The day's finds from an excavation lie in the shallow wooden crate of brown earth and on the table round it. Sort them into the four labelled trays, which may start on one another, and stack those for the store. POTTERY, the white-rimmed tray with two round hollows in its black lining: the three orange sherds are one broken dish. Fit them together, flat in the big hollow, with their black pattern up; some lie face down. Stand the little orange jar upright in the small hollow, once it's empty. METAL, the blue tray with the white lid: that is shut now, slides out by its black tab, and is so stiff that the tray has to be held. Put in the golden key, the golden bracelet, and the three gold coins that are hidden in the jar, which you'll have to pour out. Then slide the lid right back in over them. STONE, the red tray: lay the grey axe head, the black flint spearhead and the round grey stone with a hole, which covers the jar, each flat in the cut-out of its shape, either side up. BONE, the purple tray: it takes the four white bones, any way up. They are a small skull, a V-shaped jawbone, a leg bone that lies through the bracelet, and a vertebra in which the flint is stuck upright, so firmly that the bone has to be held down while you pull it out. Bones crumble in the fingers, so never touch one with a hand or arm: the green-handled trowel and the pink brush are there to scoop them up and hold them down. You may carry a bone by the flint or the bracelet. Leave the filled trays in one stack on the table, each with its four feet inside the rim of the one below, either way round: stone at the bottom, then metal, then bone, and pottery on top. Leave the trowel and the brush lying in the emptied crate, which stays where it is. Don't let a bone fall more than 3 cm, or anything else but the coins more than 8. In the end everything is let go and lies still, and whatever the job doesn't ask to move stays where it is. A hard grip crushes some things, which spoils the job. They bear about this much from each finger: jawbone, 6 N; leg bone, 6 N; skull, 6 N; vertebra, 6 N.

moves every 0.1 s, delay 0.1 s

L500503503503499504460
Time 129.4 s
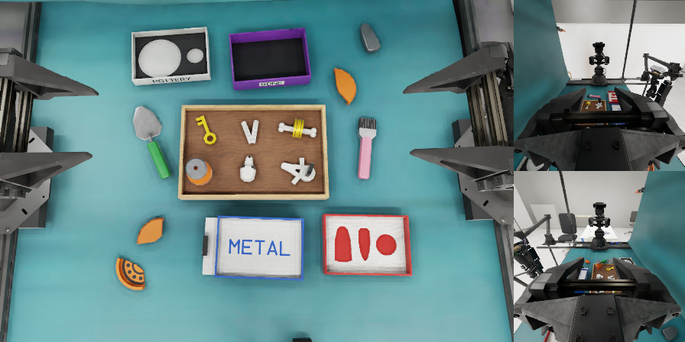C578 R537591284400501495495502600064 L455589285600492505505500400064

L500507505505498508460
L501512512507496512464
L502515519508493513483
L503521526508491515494
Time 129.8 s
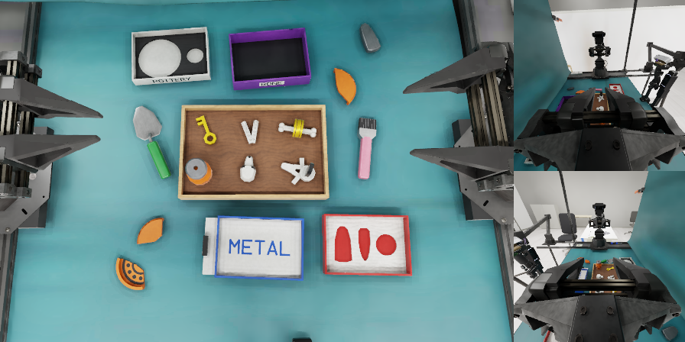C578 R537591284400501495495502600064 L455595287600506508508507401015

L504525528507491517500
L503527530506491519500
L503528530506492520500
L502515521504495512500
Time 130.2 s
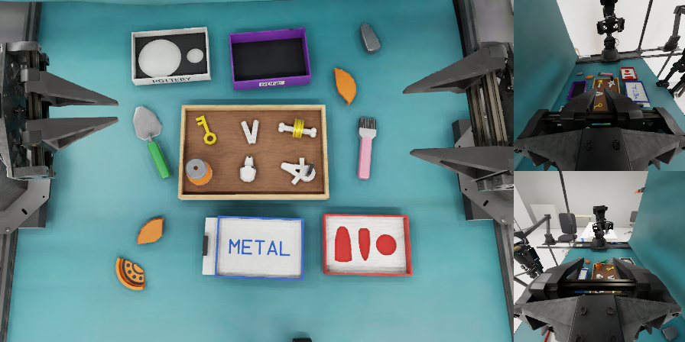C578 R537591284400501495495502600064 L455605295595525517514516402015

L502516521502495512500
L503520525501495515500
L503516521500495512500
L503517523499495513500
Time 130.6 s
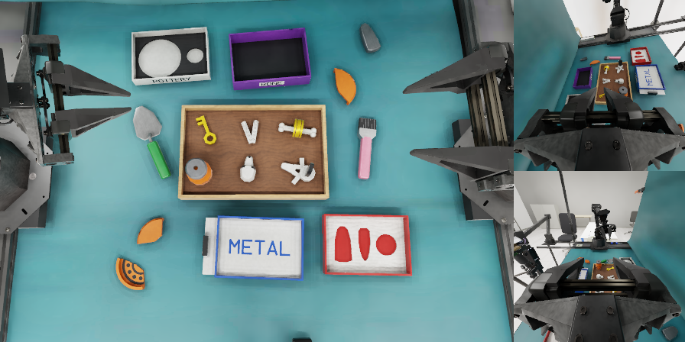C578 R537591284400501495495502600064 L456614301588542523515523404015

L503519524499496516500
L502516521499496513500
L502516522498496513500
L503521524497497516500
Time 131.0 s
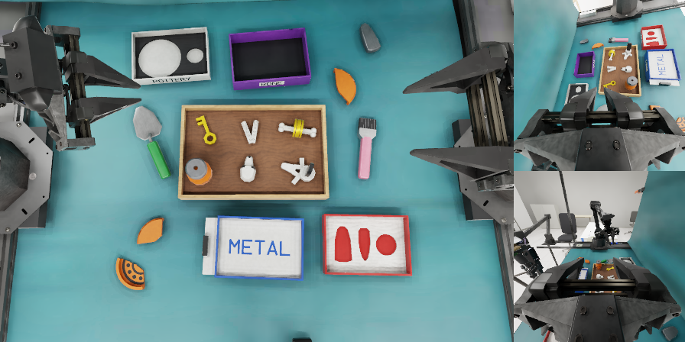C578 R537591284400501495495502600064 L456622308577559526514523404015

L503516521498497512500
L502517523497497512500
L503521525496498515500
L503516523496497512500
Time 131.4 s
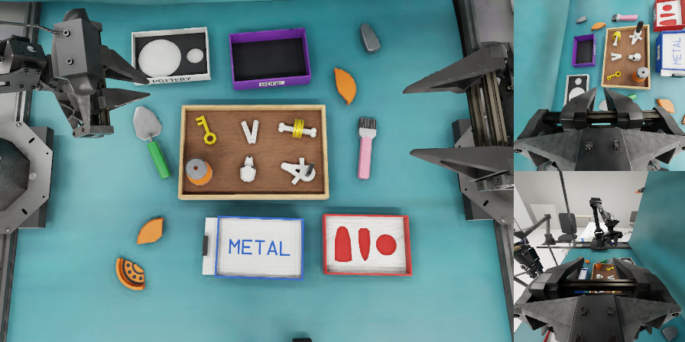C578 R537591284400501495495502600064 L456631314565572524512522403015

L502517524495498512500
L503521525494499513500
L503516523495498510500
L503515523494499509500
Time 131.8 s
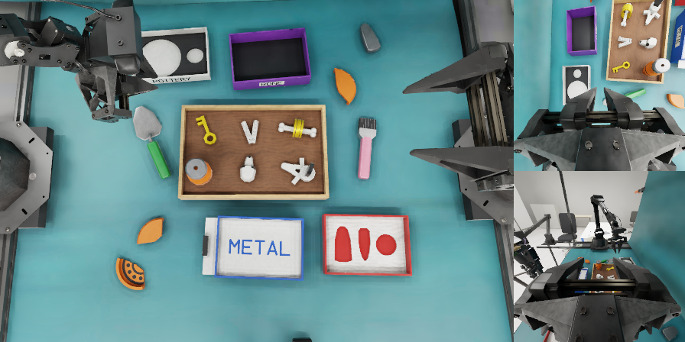C578 R537591284400501495495502600064 L456640321550584519510516402015

L503516523494500509500
L502517523493499509500
L502508517496499505500
L503504514497500504500
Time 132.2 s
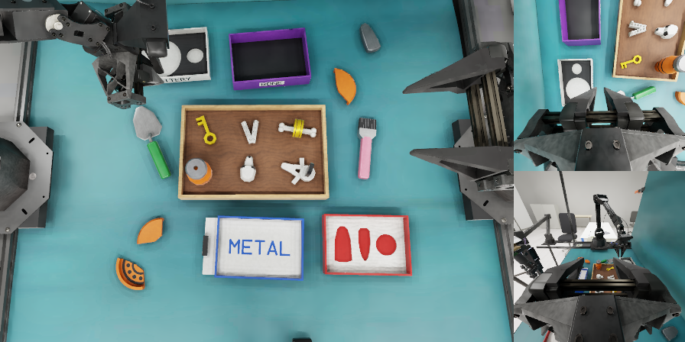C578 R537591284400501495495502600064 L457648327539591512508509401015

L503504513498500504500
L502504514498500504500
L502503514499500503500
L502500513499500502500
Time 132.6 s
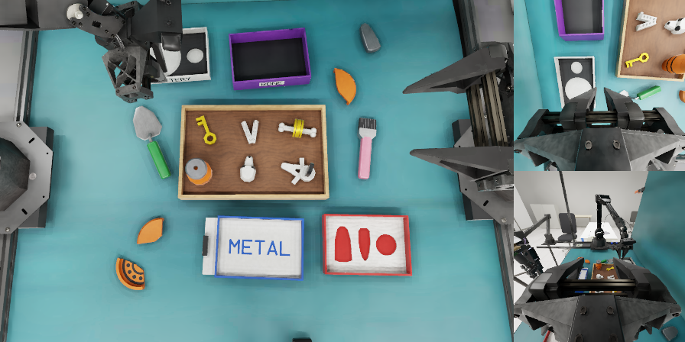C578 R537591284400501495495502600064 L457653330532594507507505400015

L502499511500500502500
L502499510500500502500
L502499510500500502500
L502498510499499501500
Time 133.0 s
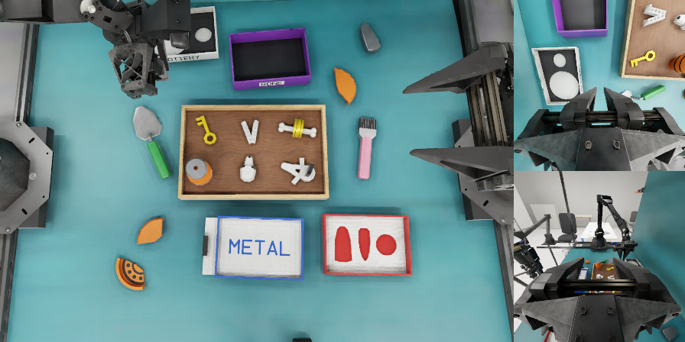C578 R537591284400501495495502600064 L457655331528596505506503400015

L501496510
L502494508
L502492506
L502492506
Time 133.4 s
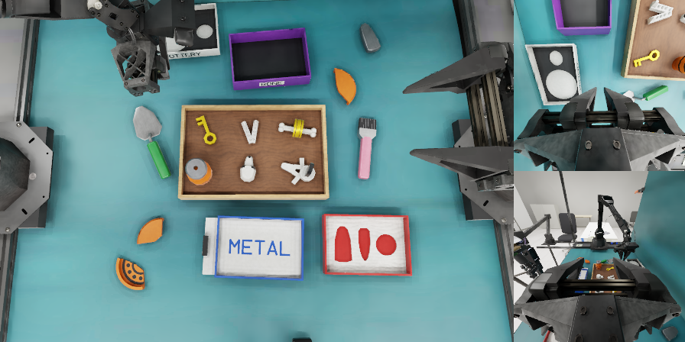C578 R537591284400501495495502600064 L457656332526596503506502400015

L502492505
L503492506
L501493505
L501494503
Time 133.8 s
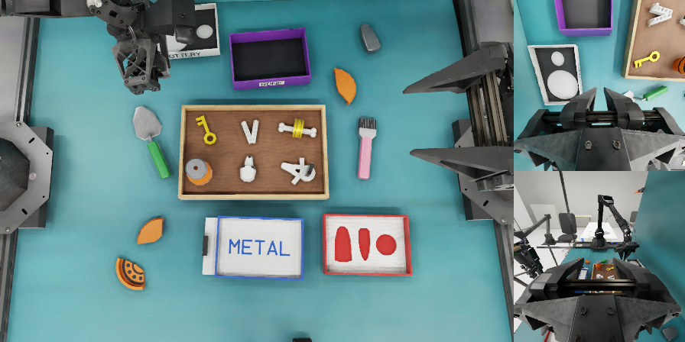C578 R537591284400501495495502600064 L457656333527596504507502400015

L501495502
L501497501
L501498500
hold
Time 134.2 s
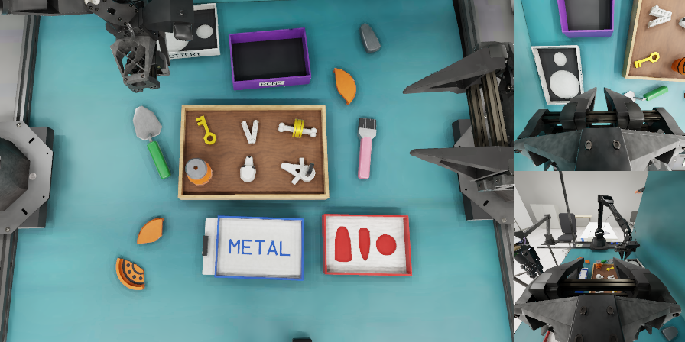C578 R537591284400501495495502600064 L457655334528596504507502400015

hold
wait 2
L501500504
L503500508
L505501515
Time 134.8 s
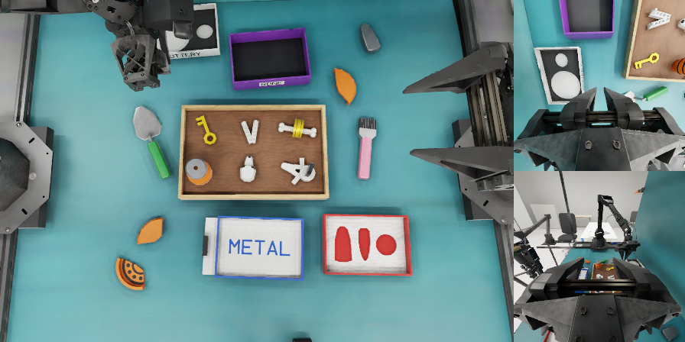C578 R537591284400501495495502600064 L458654334529596505507503400015

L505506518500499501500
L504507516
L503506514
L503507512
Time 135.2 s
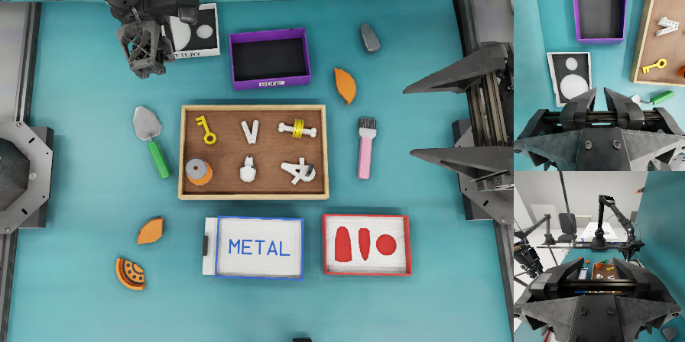C578 R537591284400501495495502600064 L460653340529595507508504400015

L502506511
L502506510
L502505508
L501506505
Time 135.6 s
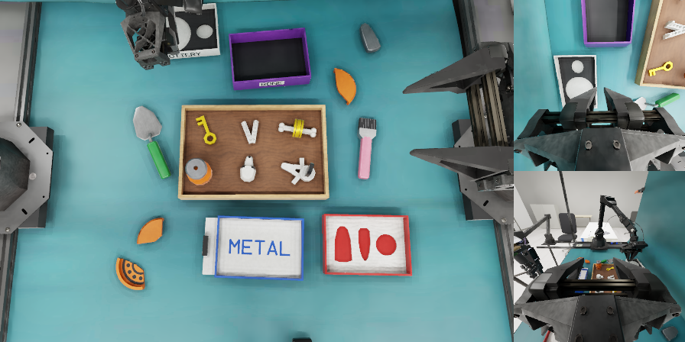C578 R537591284400501495495502600064 L462654344529595507508505400015

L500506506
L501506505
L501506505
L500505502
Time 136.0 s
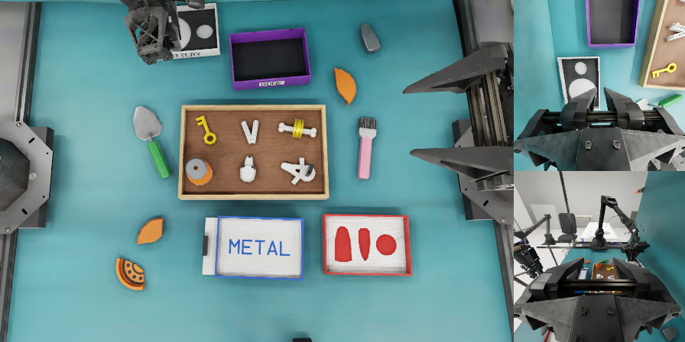C578 R537591284400501495495502600064 L462654346529595507508505400015

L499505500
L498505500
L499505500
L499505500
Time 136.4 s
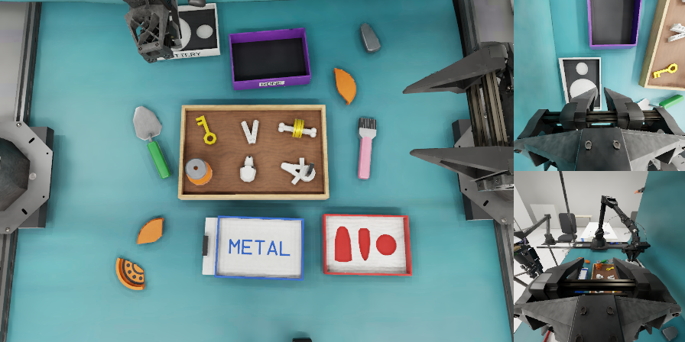C578 R537591284400501495495502600064 L462654347529595507508504400015

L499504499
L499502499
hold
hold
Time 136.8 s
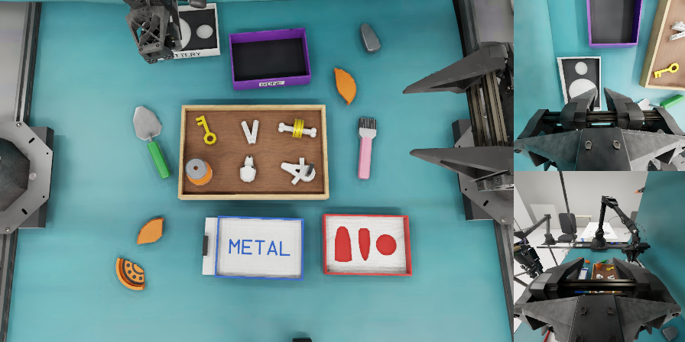C578 R537591284400501495495502600064 L462655347528596506508504400015

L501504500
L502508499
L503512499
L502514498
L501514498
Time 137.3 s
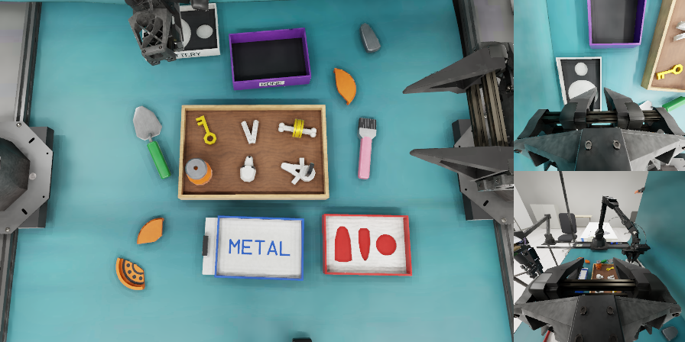C578 R537591284400501495495502600064 L463657347528596506508504400015

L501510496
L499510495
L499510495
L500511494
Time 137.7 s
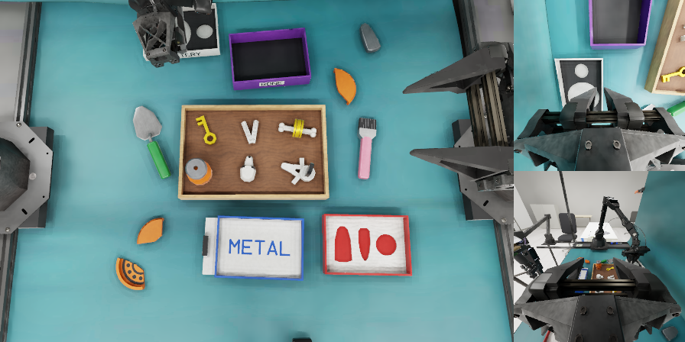C578 R537591284400501495495502600064 L463660348529596507509504400015

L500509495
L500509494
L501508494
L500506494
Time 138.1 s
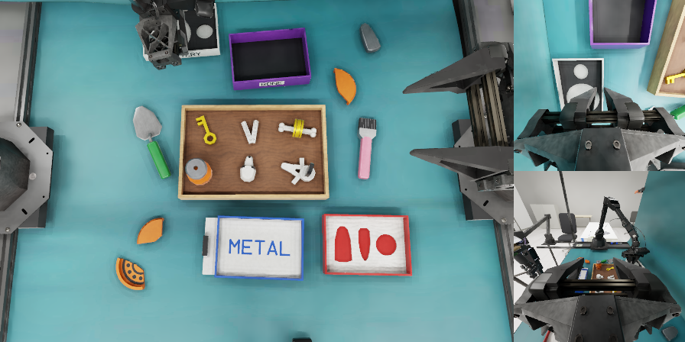C578 R537591284400501495495502600064 L464663348529596507509504401015

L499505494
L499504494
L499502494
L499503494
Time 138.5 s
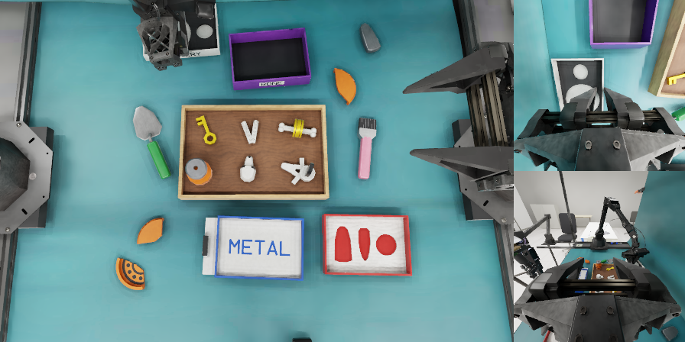C578 R537591284400501495495502600064 L464663348529596507509504401015

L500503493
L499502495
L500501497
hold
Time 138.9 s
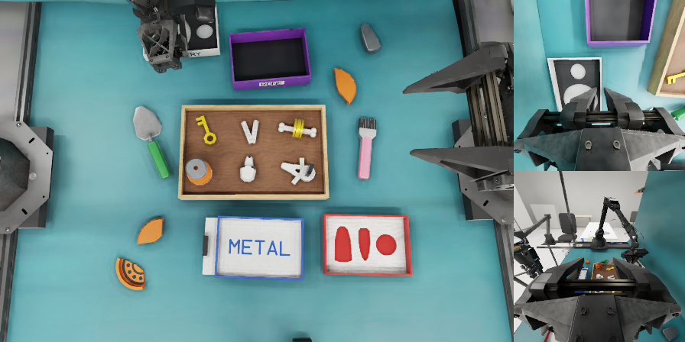C578 R537591284400501495495502600064 L463664347528596506508504400015

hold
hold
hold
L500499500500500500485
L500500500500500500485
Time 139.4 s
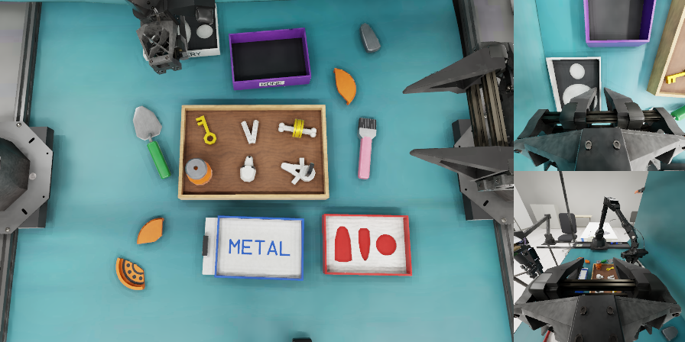C578 R537591284400501495495502600064 L463664347528596506508504400010

L500499500500500500495
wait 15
L501498500
L501497501
L501493501
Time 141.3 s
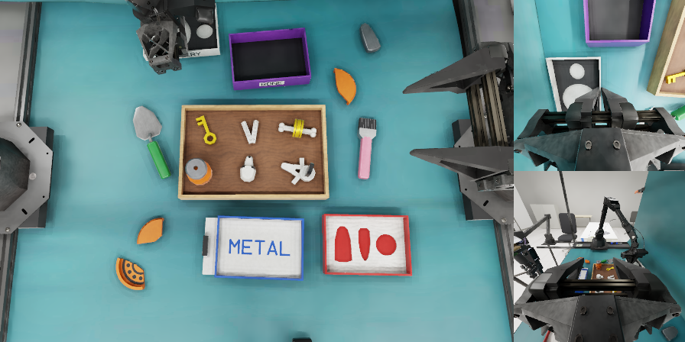C578 R537591284400501495495502600064 L463664347528596506508504400003

L501490500
L501484496501501499497
L501480492
L500482488501502499497
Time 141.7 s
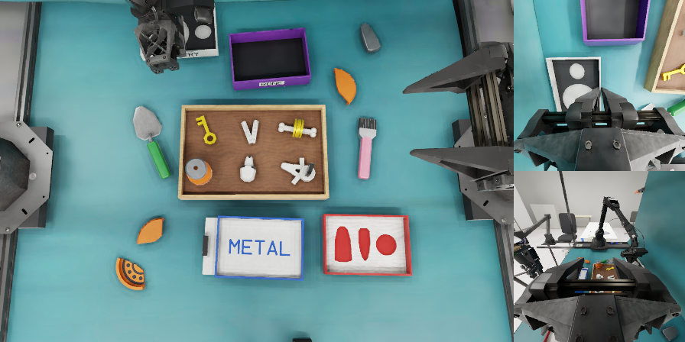C578 R537591284400501495495502600064 L463662346527596505507503400003

L498489485500503500497
L497494486500503500497
L497497489
L498499491
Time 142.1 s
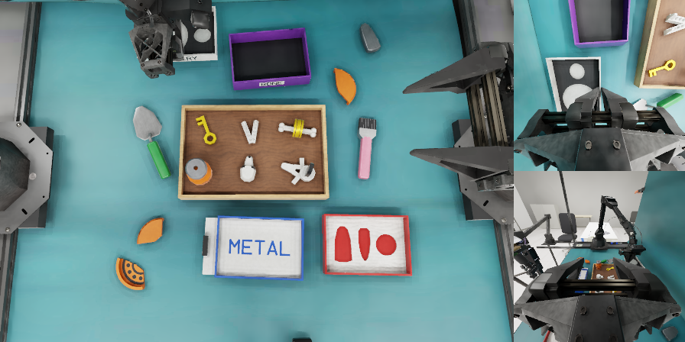C578 R537591284400501495495502600064 L463658341527596504503503400003

L498501493500501499497
L498503493
L499503493500501499497
L499504496
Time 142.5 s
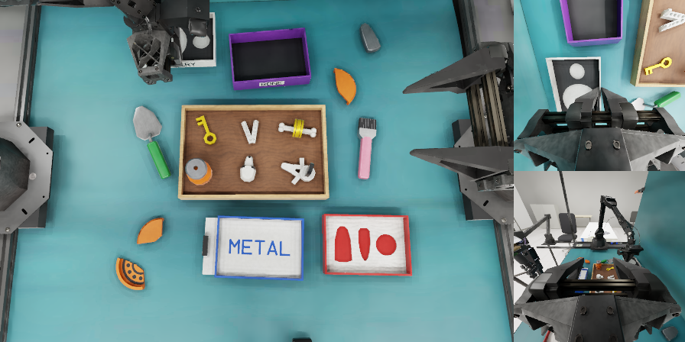C578 R537591284400501495495502600064 L462659338527596503502503400003

L499504498
L499503499
L500502500
L499502499
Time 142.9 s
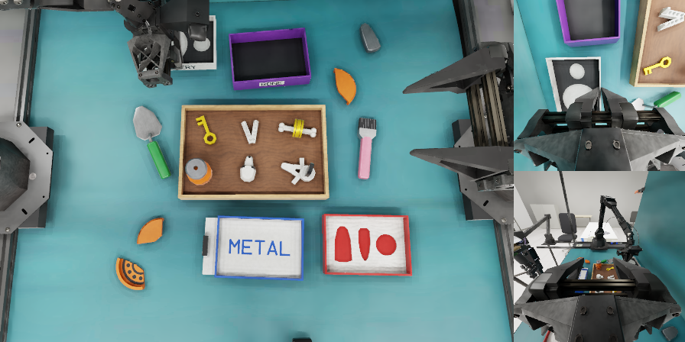C578 R537591284400501495495502600064 L462660338528596503501503400003

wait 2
L499503501
L499505501
L499508501
L498510501
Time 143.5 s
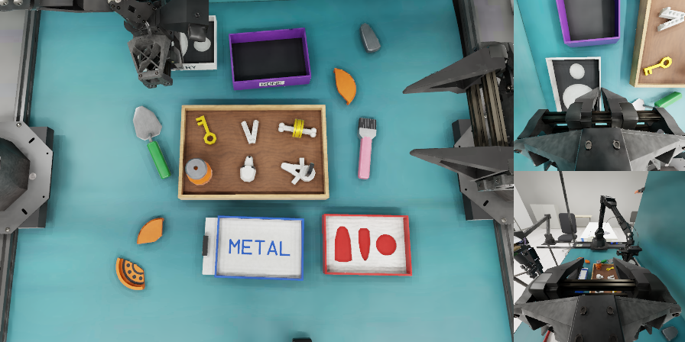C578 R537591284400501495495502600064 L463660338529596504501504400003

L497511500
L498510499
L498509500
L498508500
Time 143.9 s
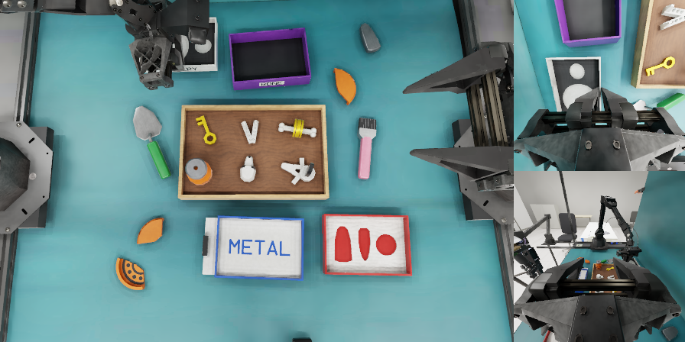C578 R537591284400501495495502600064 L463662338529596504501504400003

L497507499
L497506499
L498505500
L498505500
L497505500
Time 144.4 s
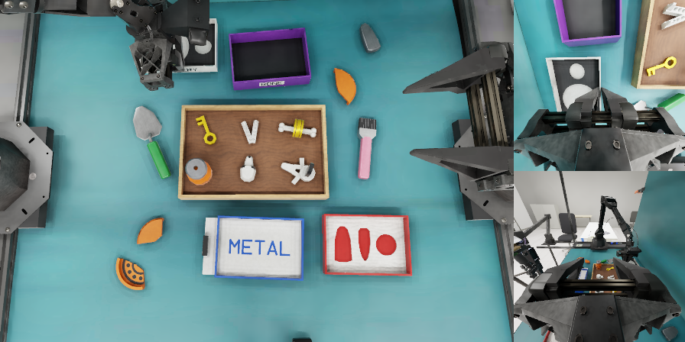C578 R537591284400501495495502600064 L463662338529596504501504400003

L498504500
L499502500
hold
hold
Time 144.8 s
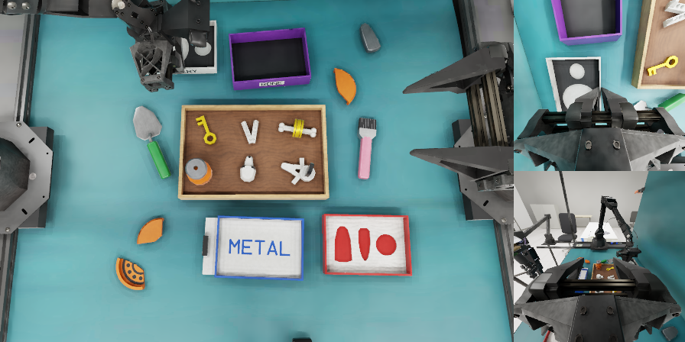C578 R537591284400501495495502600064 L462663337528596503501503400003

hold
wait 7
L500500500500500500514
L500500500500500500509
L500500500500500500506
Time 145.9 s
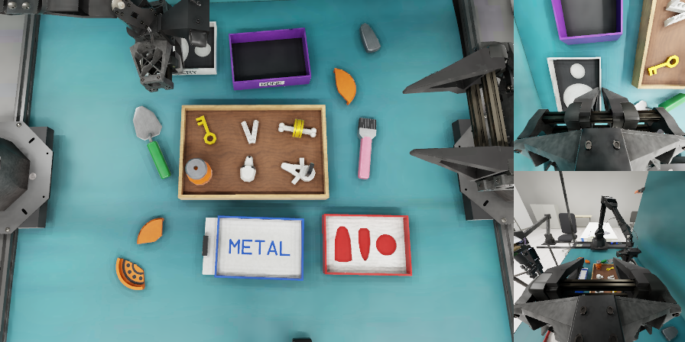C578 R537591284400501495495502600064 L462664337528596503501503400009

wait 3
L501498500
L500497500
L500485501
L501473501
L502468503
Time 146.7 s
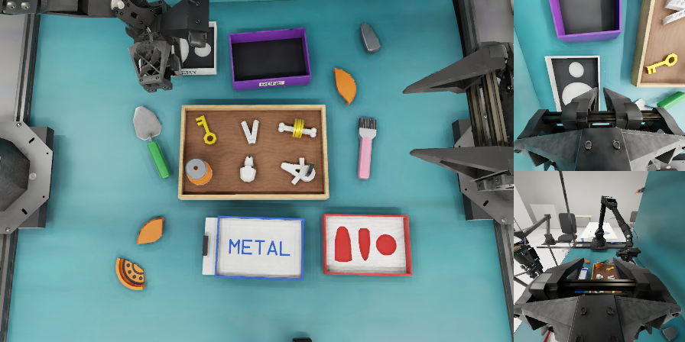C578 R537591284400501495495502600064 L461663337527596502501502400012

L504469504
L503479503
L504486503
L504490503
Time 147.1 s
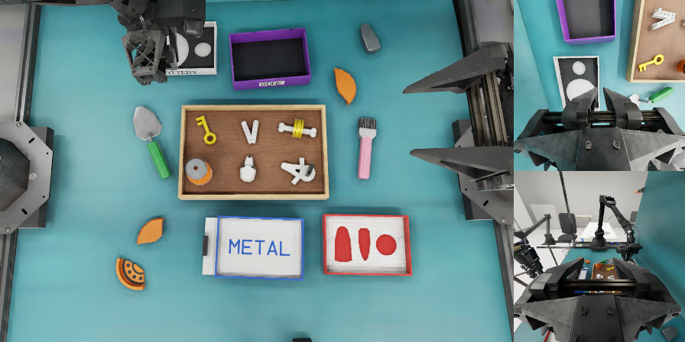C578 R537591284400501495495502600064 L461656337527596502501502400012

L504491503
L504491504
L505492503
L503494503
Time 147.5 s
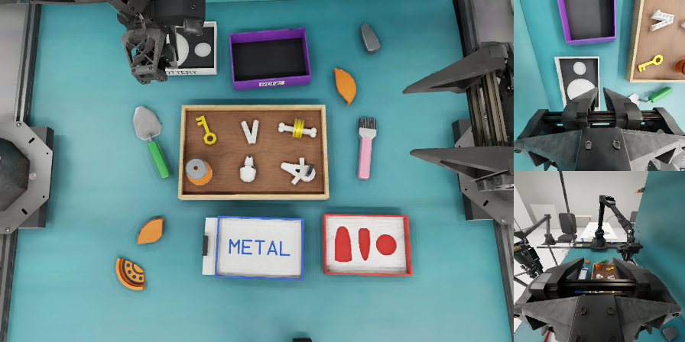C578 R537591284400501495495502600064 L461655337527596502501502400012

L503496502
L501498500
hold
hold
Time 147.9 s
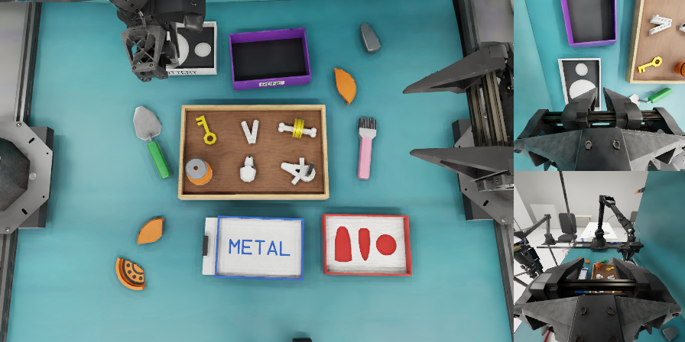C578 R537591284400501495495502600064 L462654337528596503501503400012

hold
hold
L500500496500503500540
L500499493501505500540
L499497485502511501530
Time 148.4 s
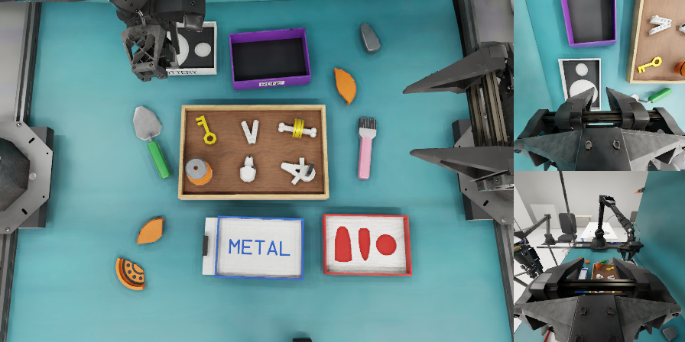C578 R537591284400501495495502600064 L462653338529596503501503400034

L498496477502515502511
L496496470503520504500
L495496465503523504500
L494496465503524504500
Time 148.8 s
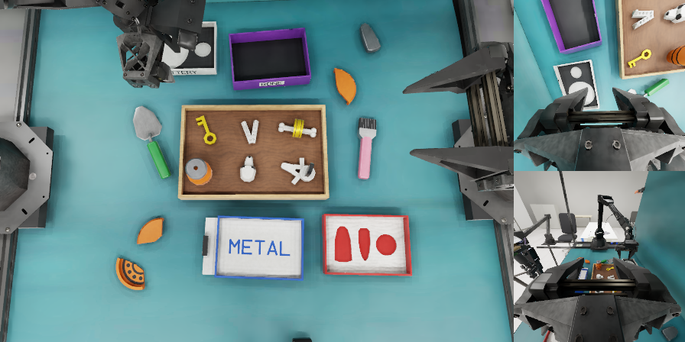C578 R537591284400501495495502600064 L463650330528596502480508402055

L493496465503524504500
L493496466503524504500
L493497466503524504500
L493499467503524504500
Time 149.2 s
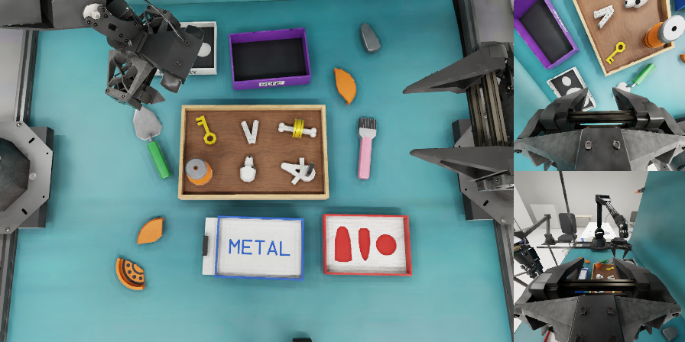C578 R537591284400501495495502600064 L462647321526597500456511411055

L493500467503524504500
L493502467502524504500
L493503468502524504500
L492506468502524504500
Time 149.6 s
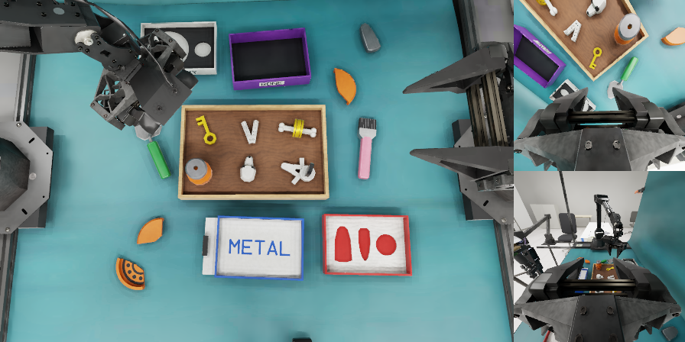C578 R537591284400501495495502600064 L462645310523597497433514427055

L491506468503524504500
L492506469503524504500
L492506470502524504500
L491506471502524504500
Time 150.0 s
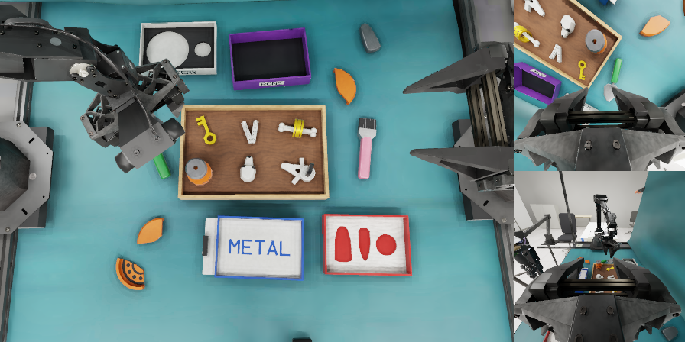C578 R537591284400501495495502600064 L462645300520598495415515450055

L491507471502523505500
L492506470502523504500
L491507470502524504500
L490507471502524504500
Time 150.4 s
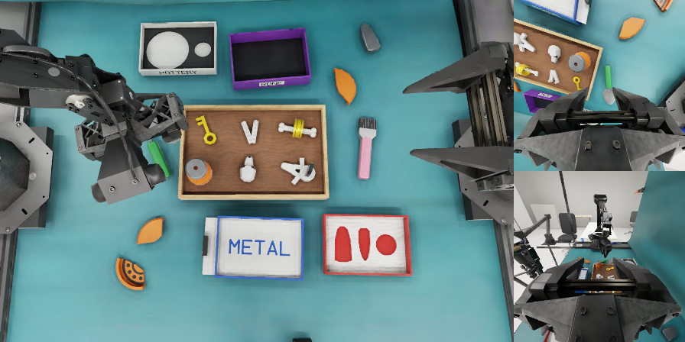C578 R537591284400501495495502600064 L461645288516598493403515479055

L490507472503524504500
L490508472503524505500
L491509472503525505500
L490511473502524505500
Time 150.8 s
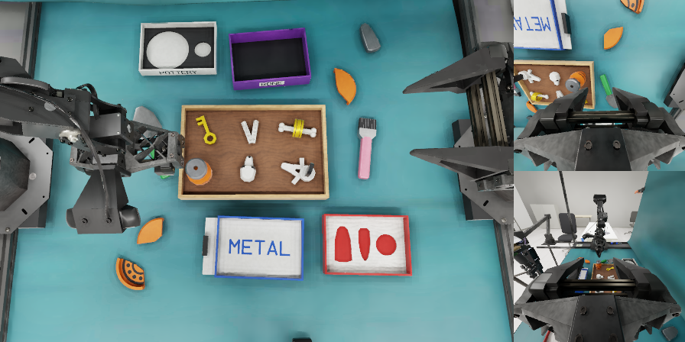C578 R537591284400501495495502600064 L460645280513599493401514504055

L491512474502524504500
L490514473503524505500
L489516473503524505500
L489516473503525505500
